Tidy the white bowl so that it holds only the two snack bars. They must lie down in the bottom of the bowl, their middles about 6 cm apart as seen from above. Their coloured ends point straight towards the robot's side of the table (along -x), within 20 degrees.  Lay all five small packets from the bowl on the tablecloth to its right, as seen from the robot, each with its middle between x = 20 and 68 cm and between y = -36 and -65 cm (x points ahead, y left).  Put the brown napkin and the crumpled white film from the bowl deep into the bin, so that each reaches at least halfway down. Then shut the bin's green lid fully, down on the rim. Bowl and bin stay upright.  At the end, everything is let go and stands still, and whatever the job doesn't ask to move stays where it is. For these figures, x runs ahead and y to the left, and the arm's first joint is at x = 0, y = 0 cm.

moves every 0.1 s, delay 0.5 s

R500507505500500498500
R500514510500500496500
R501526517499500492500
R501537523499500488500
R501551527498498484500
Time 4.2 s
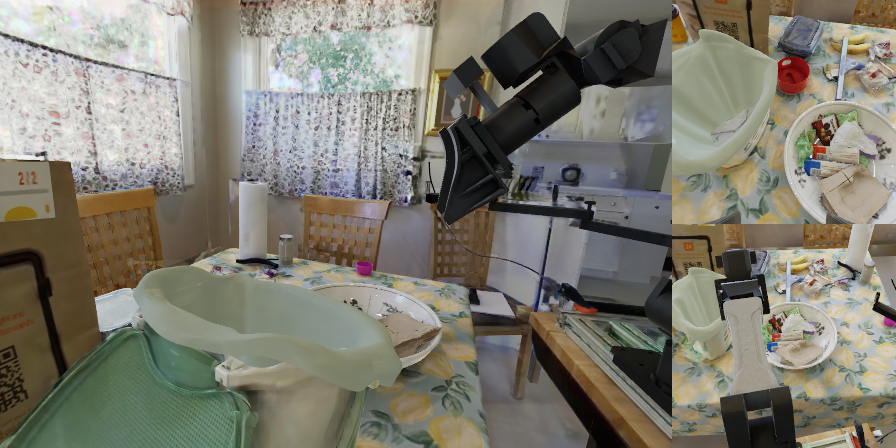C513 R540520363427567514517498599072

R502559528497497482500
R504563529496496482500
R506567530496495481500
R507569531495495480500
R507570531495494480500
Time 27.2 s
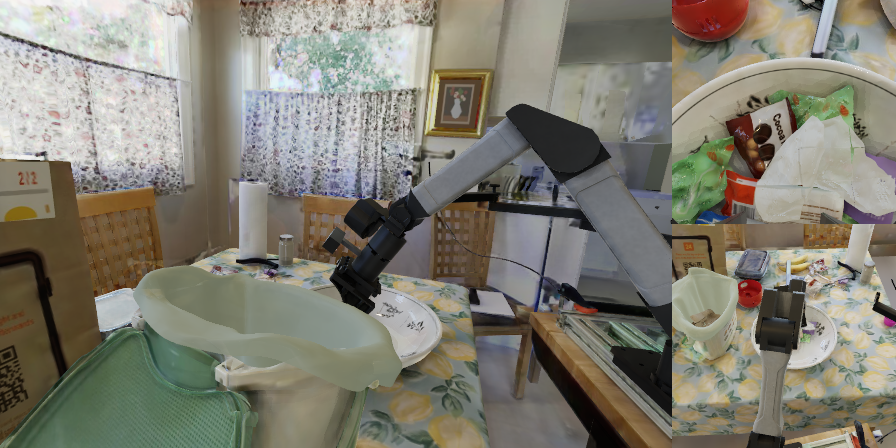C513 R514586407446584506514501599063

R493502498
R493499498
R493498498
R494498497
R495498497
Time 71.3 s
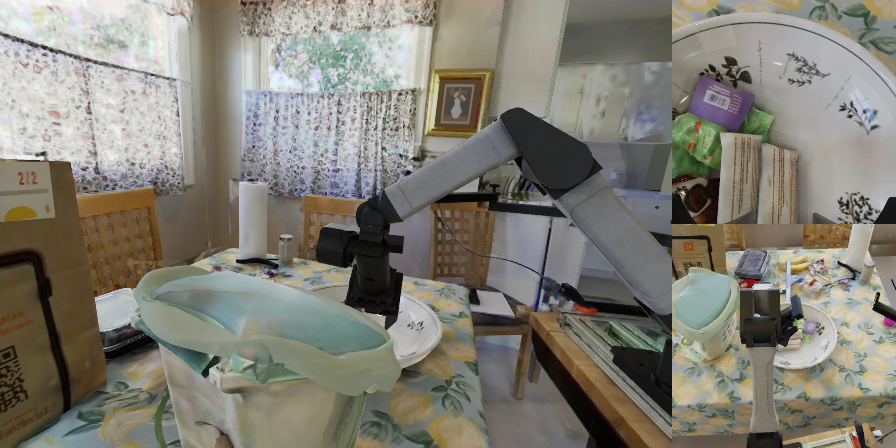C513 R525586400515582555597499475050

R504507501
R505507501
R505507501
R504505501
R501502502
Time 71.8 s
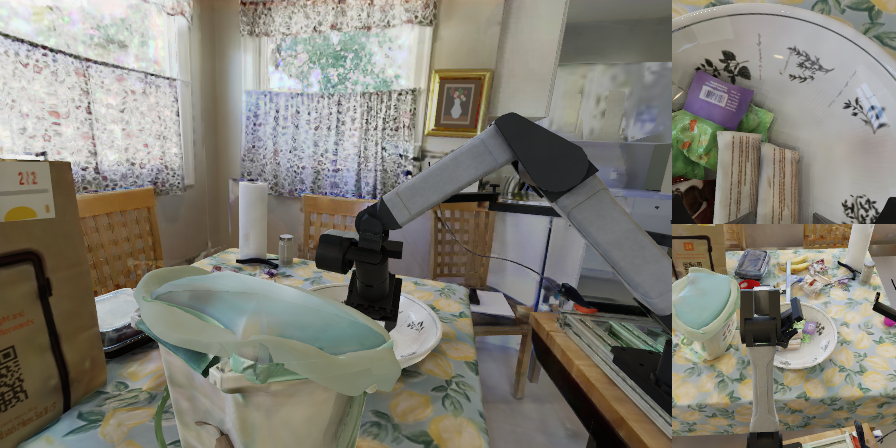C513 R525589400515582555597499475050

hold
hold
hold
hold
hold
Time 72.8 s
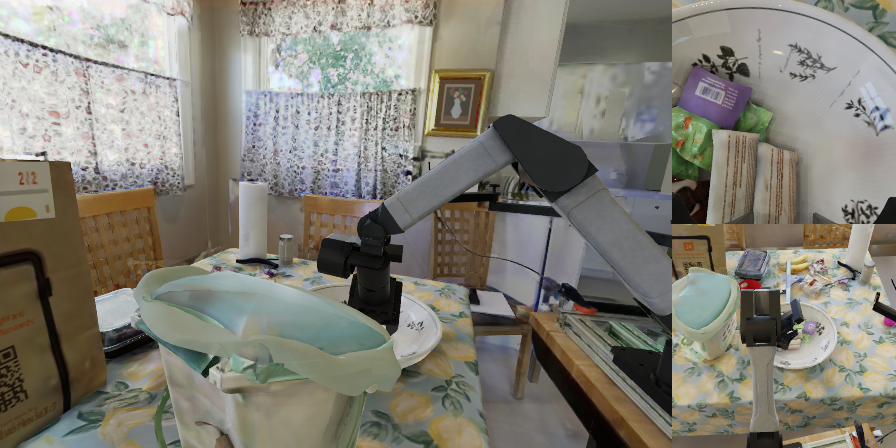C513 R525591400515582555597498477050

R500509500
R500510499
R500510499
R500508499
R500504499
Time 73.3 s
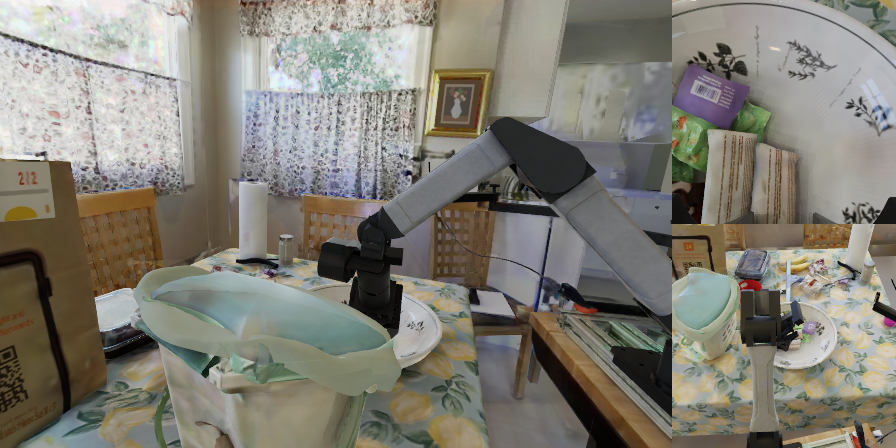C513 R526593400515582556597498477050

R500502499
hold
hold
hold
hold
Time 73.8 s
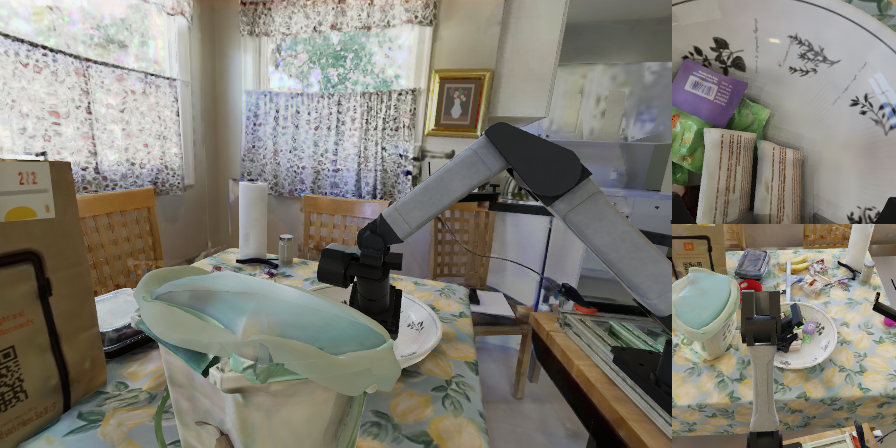C513 R526595400515582556597498477050

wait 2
R500502499
R500503499
R500503499499500500495
R500501499499500500495
R499500499499500500495
R499500499499500500495
R499500499499500500495
R499499499499500501495
R499494499499500501495
R499489499499500500495
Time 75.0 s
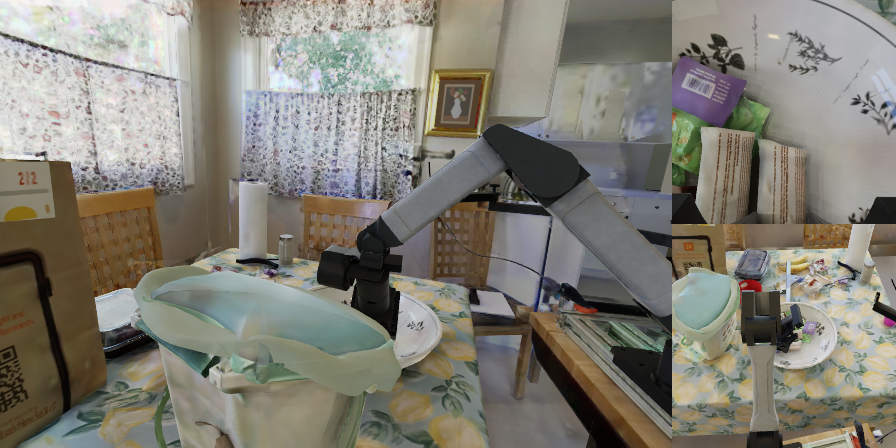C513 R526596400515582556597498477043

R499479499499500501495
R499468499499500501508
R499462499
R497455500
R494454502501500503500
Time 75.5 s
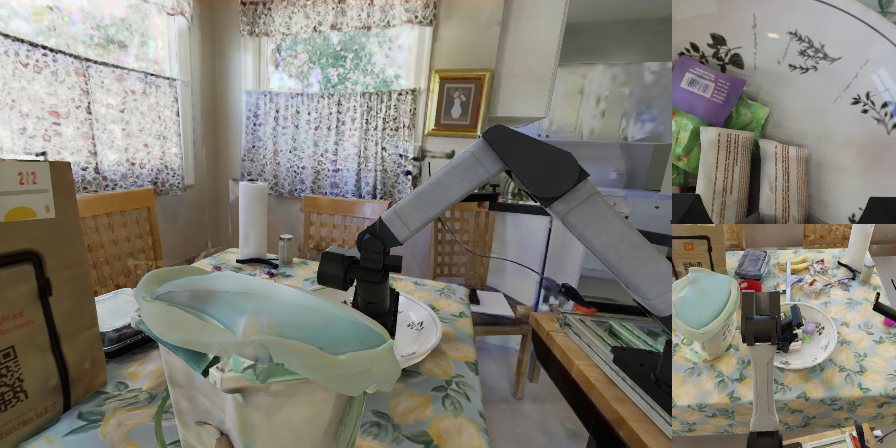C513 R526596400515582556597498477038

R490456503502500505500
R490462503502500505500
R492468502501500504500
R492471502501500504500
R491472502502500505500
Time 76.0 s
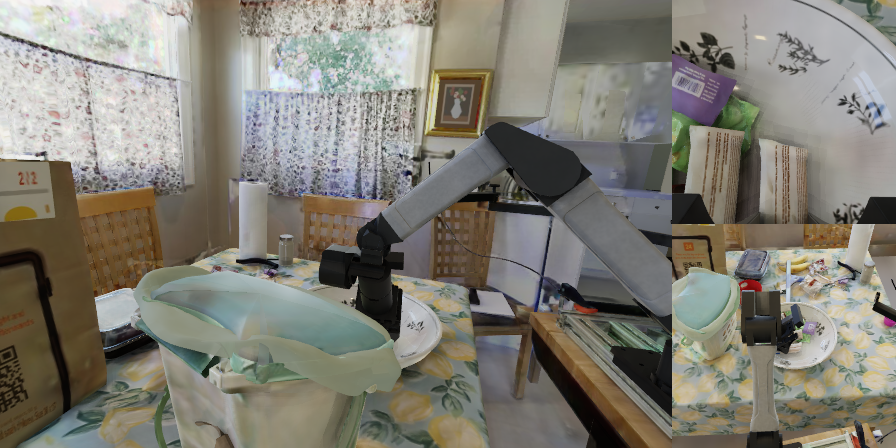C513 R528594399519582554597493477038

R491472503502500505500
R491473503502500505500
R491475503502500505500
R492481502501500504500
R497491501
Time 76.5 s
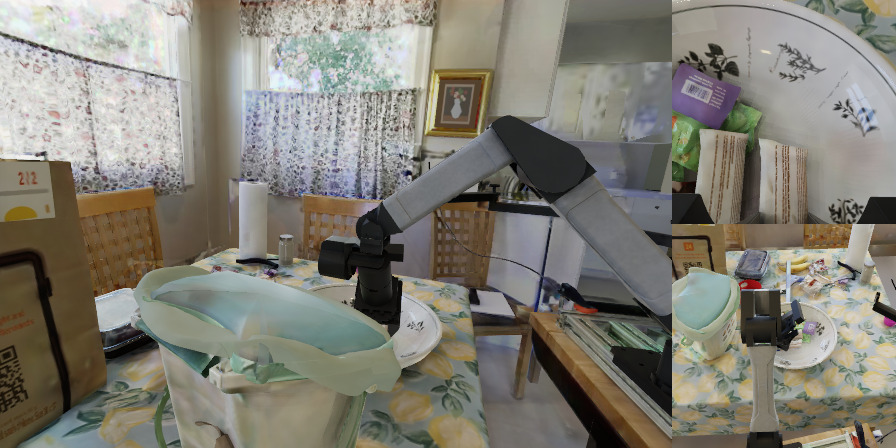C513 R528591399519582554597493477038

hold
R504506498
R503506498
R502505499
R502505499
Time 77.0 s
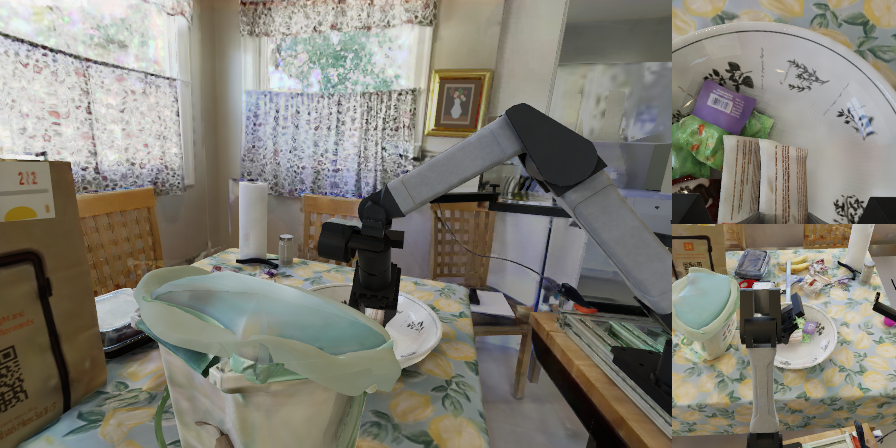C513 R525583401514582556597499477038

R502505499
R502505499
R502505499
R502505499
R502505500
R503496496501496500500
R504488492501492500500
R504475486502486502500
R498459485503482506500
R491448480505477510500
R488447476505473511500
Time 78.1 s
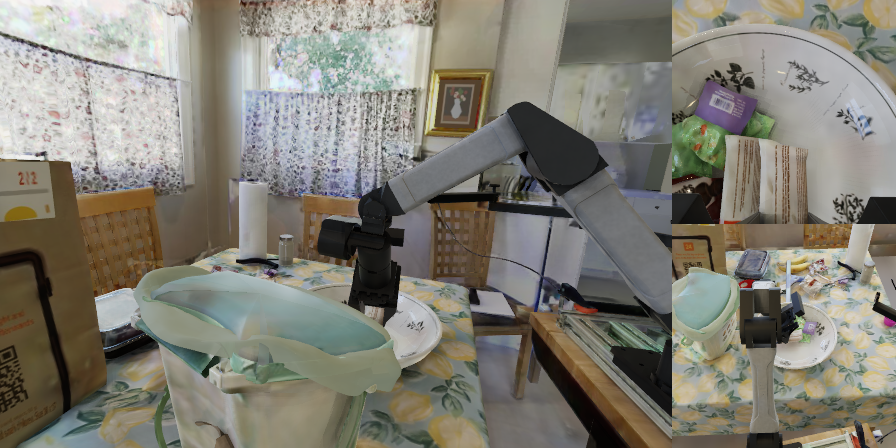C513 R525583400514582555597498477038

R491455471505470509500
R494463468505468507500
R496471465505466507500
R497474462505465507500
R497479460505464508500
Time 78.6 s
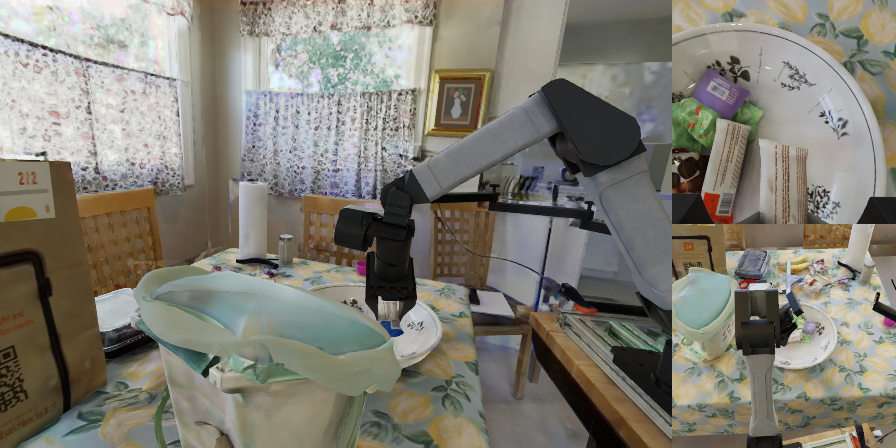C513 R531575395507582557600496493038

R495482458505463509500
R496489456505463509500
R496494455505464508500
R496501455505465508500
R495504455505466508500
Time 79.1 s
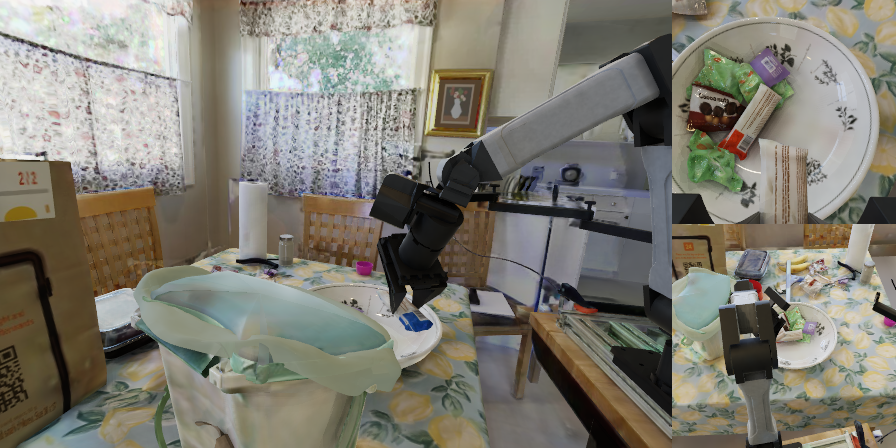C513 R535565382484580557596499527038

R496509456504468508500
R495512457503470508500
R493517460502473508500
R492521463501475507500
R490526468501480506500
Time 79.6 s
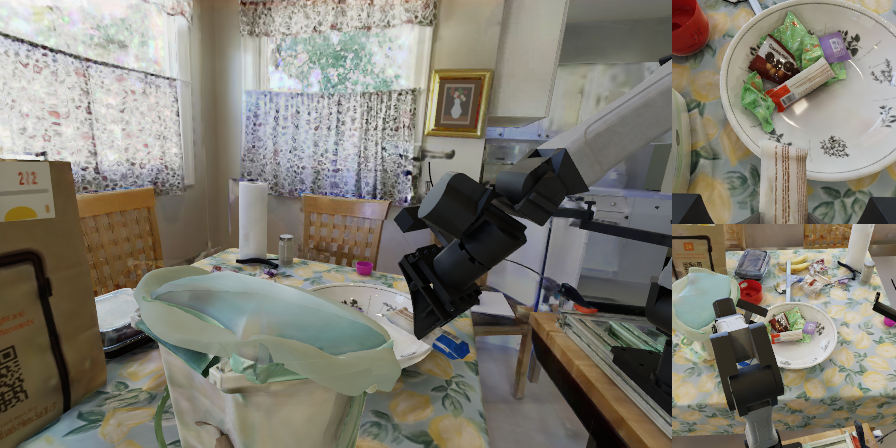C513 R540566363457578545572499569038

R490534472500483505500
R491537481500489504500
R490535489500493505500
R486525493499496507500
R484518494499497509500
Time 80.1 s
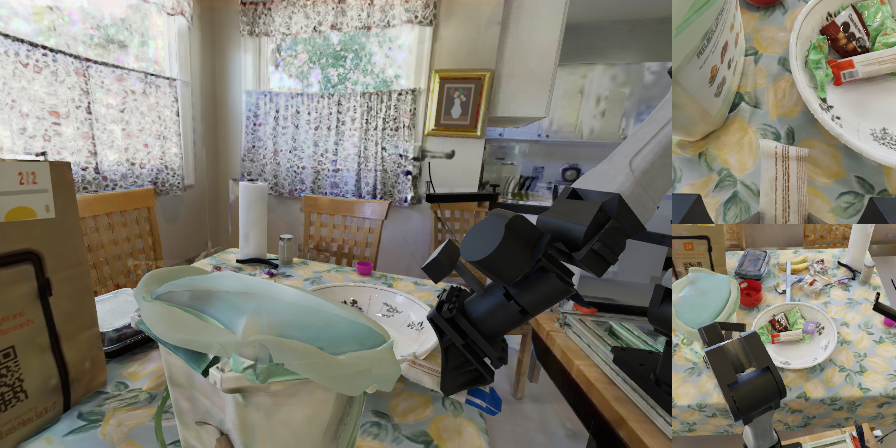C513 R544576348444577529544498590038

R485512494499498509500
R487511495499498508500
R489506495499498506500
R491502496500498505500
R492498496500498505518
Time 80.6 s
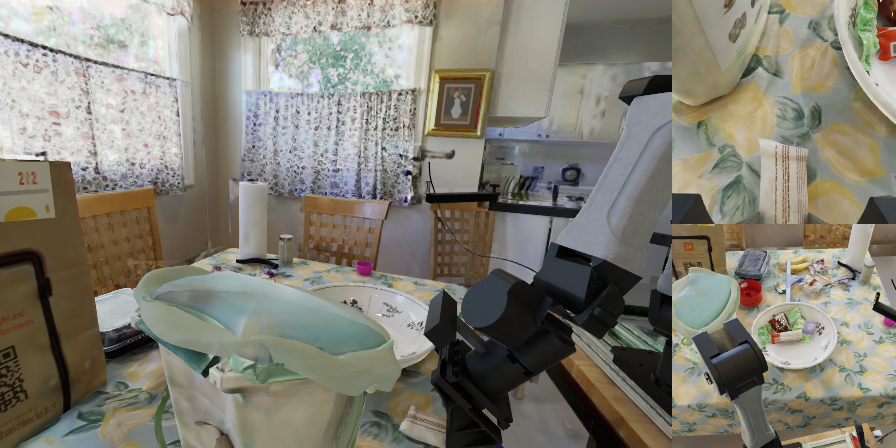C513 R545592343444580524534496594038

R493498496500498504518
R495499497500498503511
R497499497500498503500
R498496497
R500493498
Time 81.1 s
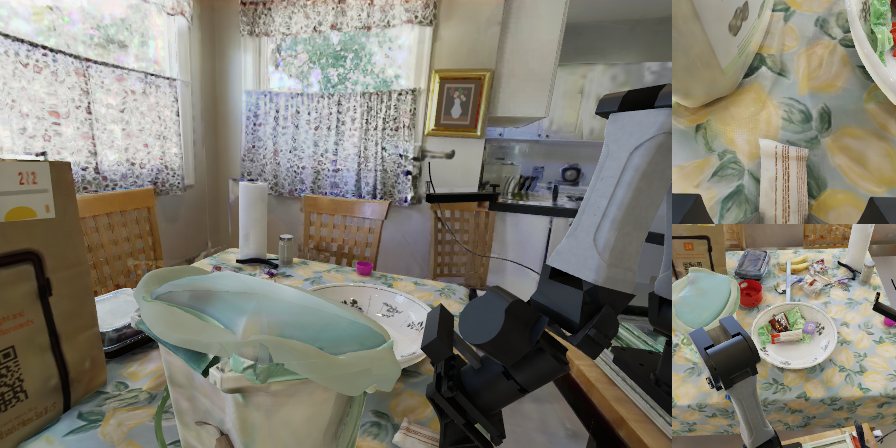C513 R543597343441578523534498594038

R500485499
R500477499
R501472499
R502474500
R503482500
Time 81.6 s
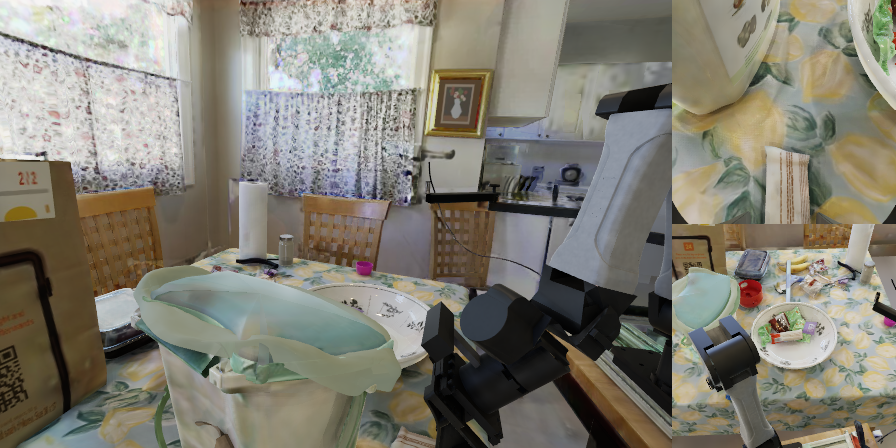C513 R541596342438575522533499594056

R503487500501500497500
R501490499
R498489499
R495488499
R494487499
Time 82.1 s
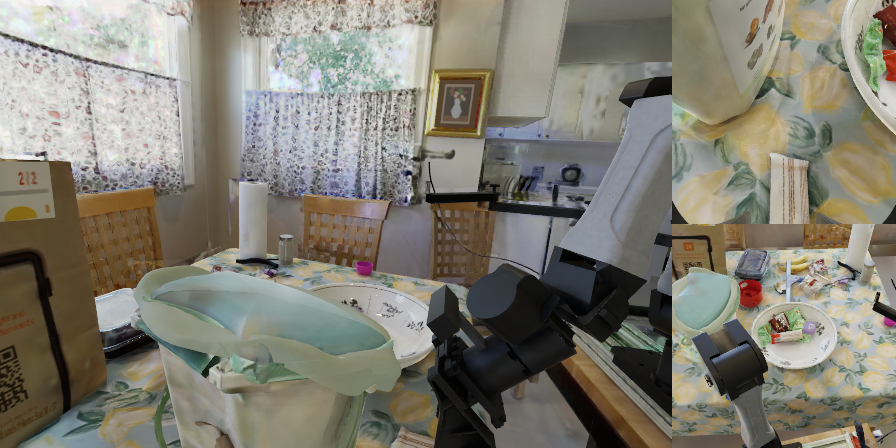C513 R540590342436574522533501595056

R493487499
R493487499
R494489499
R498494500
hold
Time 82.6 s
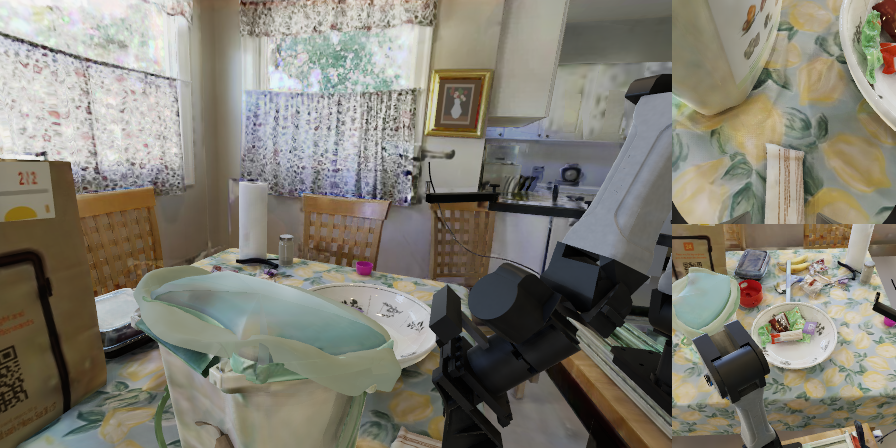C513 R543589342439576522532499595056

R503502501
hold
hold
hold
hold
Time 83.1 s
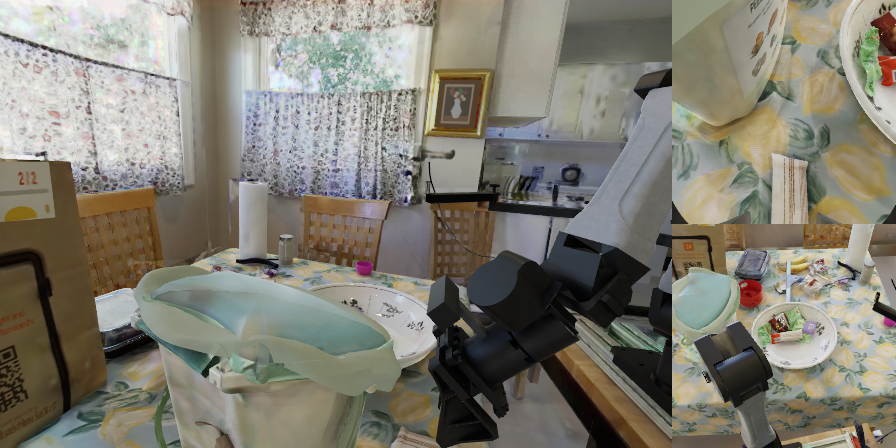C513 R541586342437575522532500595056

R498494506500504501500
R497488511499507502500
R495480520498513503500
R492474525497518504500
R491472534497523504500
R492473536496526503500
R494477539495528501500
R494479541495530501500
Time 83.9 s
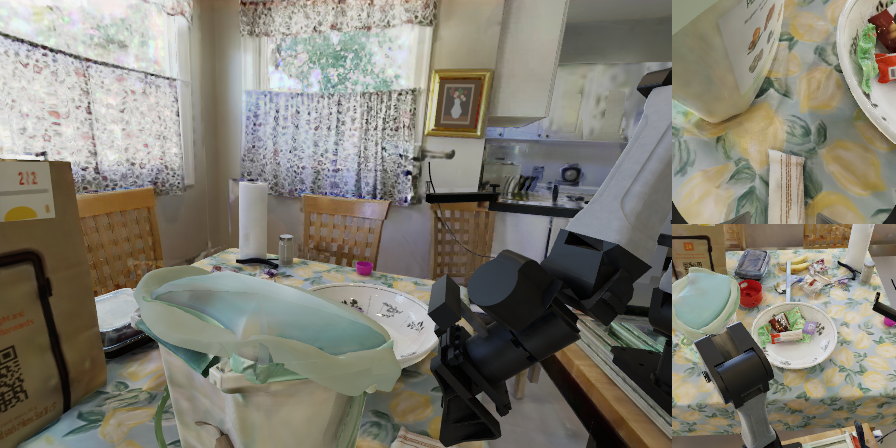C513 R542586342438575522532499595056

R493482542495532500500
R492486543494534499500
R491496543493535498500
R492507544493536496500
R494517543493536495500
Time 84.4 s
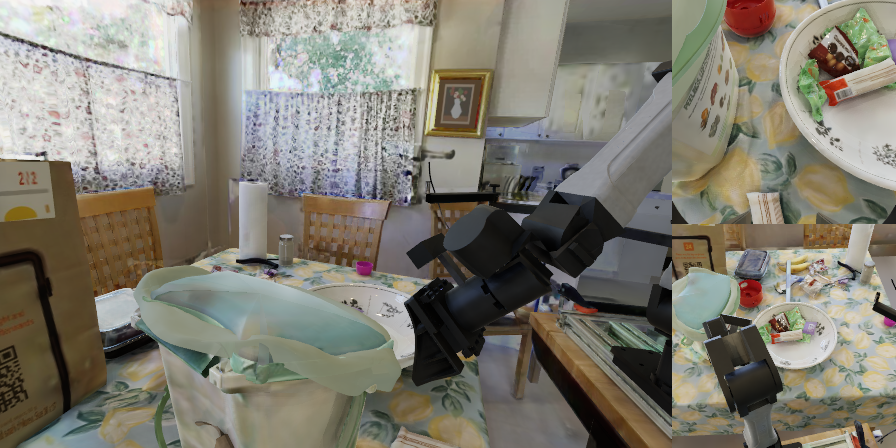C513 R536574353440572535554505584056

R493520542492536495500
R492523542493536497500
R491525542493535498500
R492528539493534498500
R493530537494532498500
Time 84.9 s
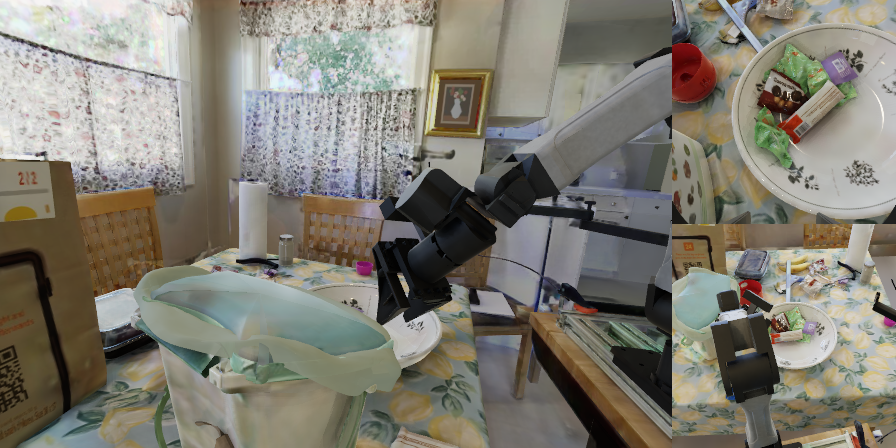C513 R527564369453572551582514555056

R494530533494529498500
R496530531495527498500
R499529526496523498500
R501527522496520498500
R506522513497513498500
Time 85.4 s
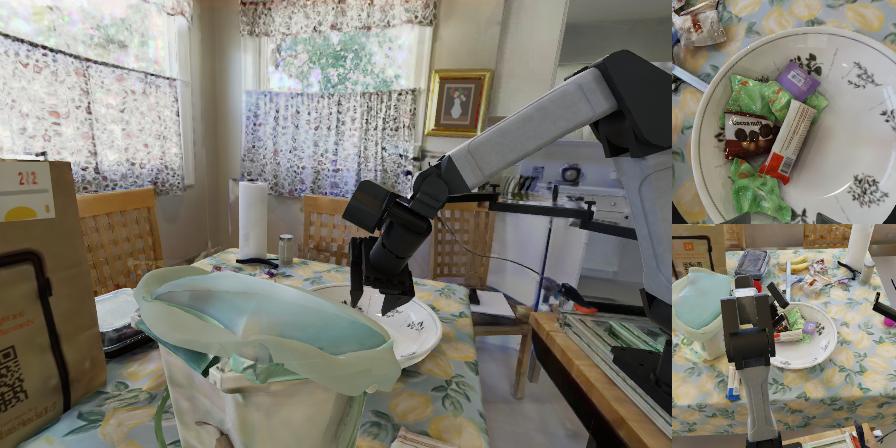C513 R519569387480577560598516513056

R507518508498509498500
R508515504499506497500
R507514504499504497500
R506514504499503498500
R505514504499503498500
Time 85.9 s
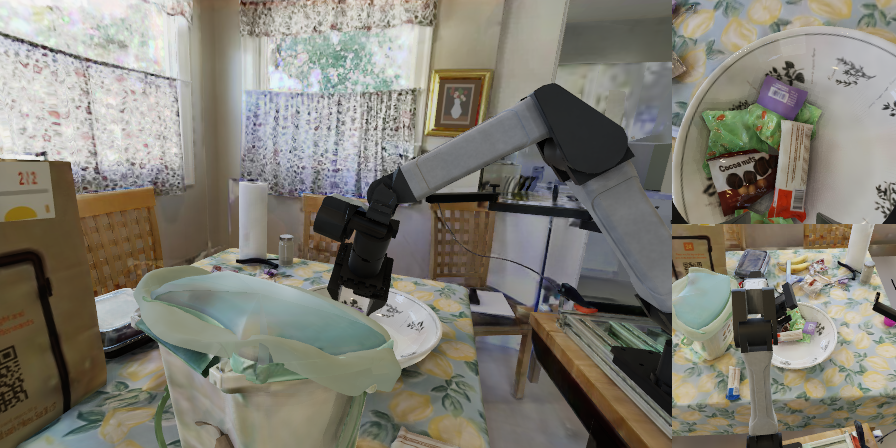C513 R513575397495580560597518485056

R504513504499503498500
R504510504
R502504503
R499498501
R498497500
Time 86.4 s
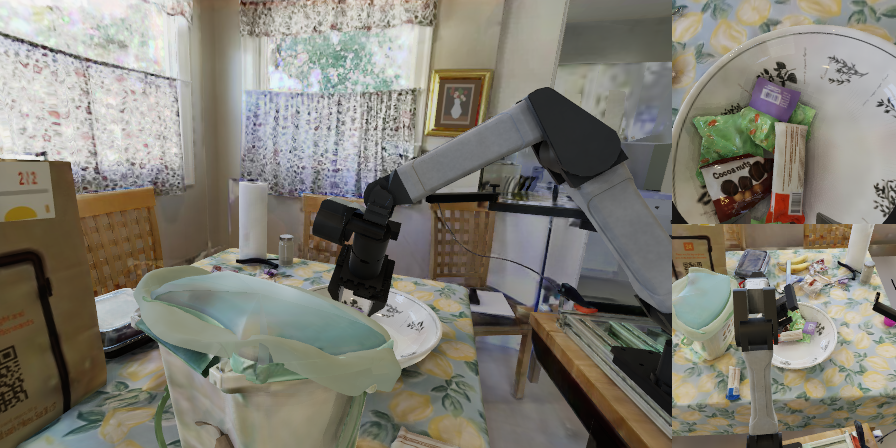C513 R514576398497581559597517481056

R498497500
R498497500
R498497500
R499498500
R499498499
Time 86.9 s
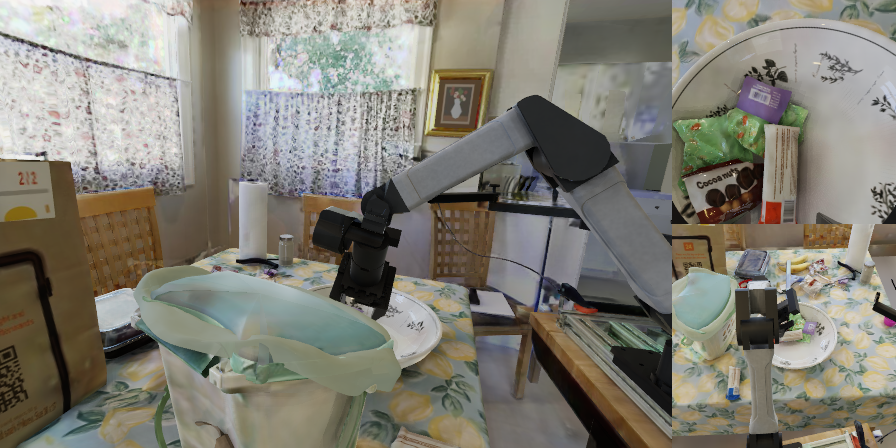C513 R516580399501581558597514478056

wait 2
R500507507501500501500
R500515515
R500522520501499502500
R500528523501499502500
R502529517
R502530509
R501528503499497500500
R500527501499497500500
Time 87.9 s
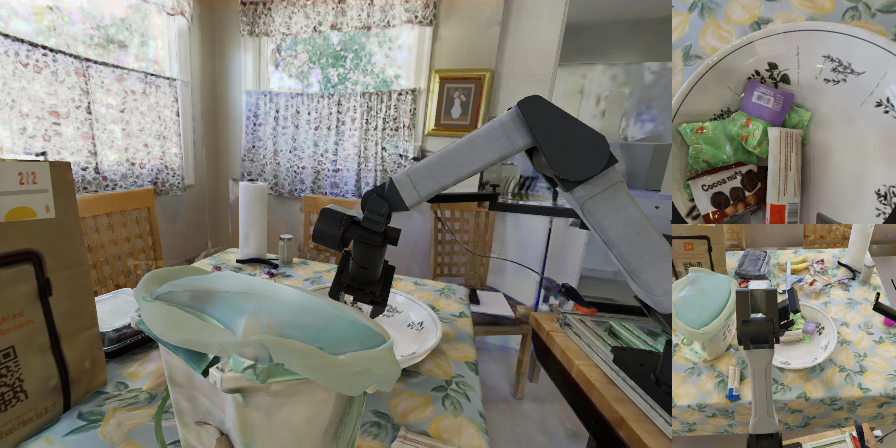C513 R515580401500581559596517478056

R501524499499497500500
R502524499498497499500
R504523499498498499500
R504524499498498499500
R504525499498498499500
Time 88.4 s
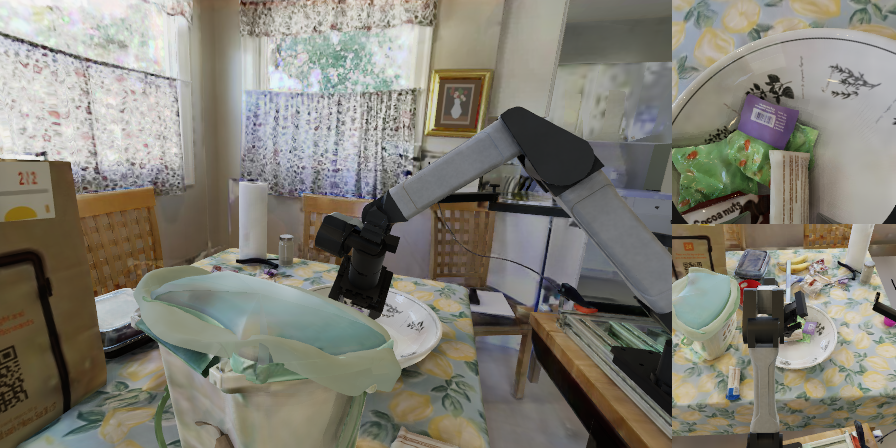C513 R515585407499580560595519476056

R504524498498498499500
R505521497498497498500
R505518497498497498500
R505516497498498498500
R505516497498498498500
